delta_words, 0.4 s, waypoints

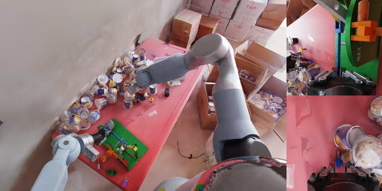R -33 888 622, -13 97 19, -56 -23 80, 21. L -167 820 372, 41 71 57, -48 70 -53, 8. Camera 906, 0 80 60, 100 0 0

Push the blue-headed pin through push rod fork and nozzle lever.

R down 4 cw 1 close 21 L right 0 tipaway 0 close 8
